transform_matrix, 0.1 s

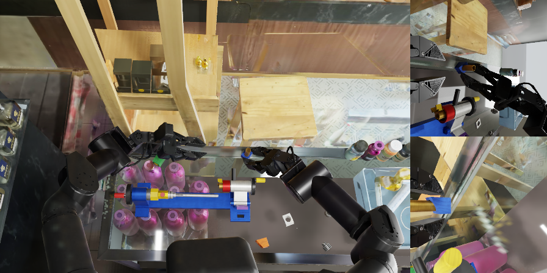R 525 -171 31, 43 51 -74, -76 65 1, 40. L 517 9 111, 8 -88 -47, -100 -9 -1, 28. Camera 52 12 1342, 39 -1 -92, 2 -100 2
right matrix: -0.483 -0.764 0.428 0.525 -0.566 0.645 0.513 -0.171 -0.668 0.006 -0.744 0.031; gripper: 0.040
left matrix: 0.037 -0.996 0.083 0.517 -0.470 -0.091 -0.878 0.009 0.882 -0.007 -0.471 0.111; gripper: 0.028

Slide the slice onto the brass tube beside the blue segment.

right matrix: -0.482 -0.762 0.431 0.512 -0.563 0.647 0.514 -0.187 -0.671 0.005 -0.742 0.055; gripper: 0.041
left matrix: 0.038 -0.996 0.084 0.517 -0.470 -0.092 -0.878 0.009 0.882 -0.006 -0.471 0.111; gripper: 0.027
